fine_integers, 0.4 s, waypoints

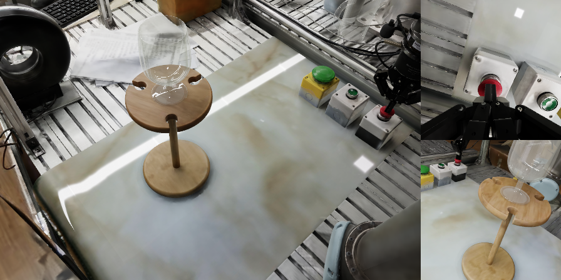R 294 -293 109, 0 0 -100, 94 33 0, 0. Camera 154 404 718, 44 -41 -80, -66 -75 2
29358,-29321,10941,18160,25630,-71,0

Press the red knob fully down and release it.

29366,-29337,10411,18168,25634,-61,0
